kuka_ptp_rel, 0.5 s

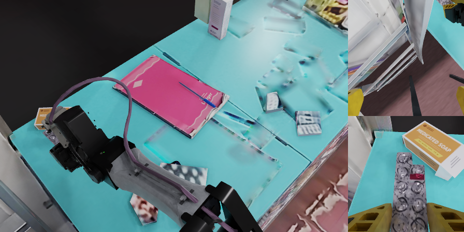R joints 46 159 139 -18 -1 -1, 494 197 56, 55 58 -60, 73 -69 0, 35. L joints 12 78 97 -84 6 11, 273 351 307, 43 -1 -90, -1 -100 1, 94. Camera 68 -33 698, 61 -4 -79, -7 -100 0

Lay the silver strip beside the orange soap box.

R: PTP_REL {A1 -0.03, A2 1.86, A3 -0.05, A4 0.62, A5 -0.17, A6 -0.03}
R: GRIP(28.9)
